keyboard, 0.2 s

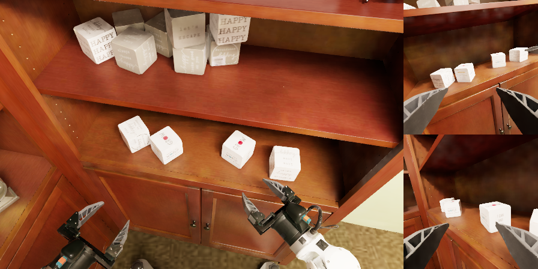R 143 671 317, -60 1 80, 79 11 60, 84. L -215 645 237, 50 13 86, 83 20 -51, 84. Camera 752, 0 80 60, 100 0 0

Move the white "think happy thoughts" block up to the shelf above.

R> d27 f12 w16 k3 e9 l3
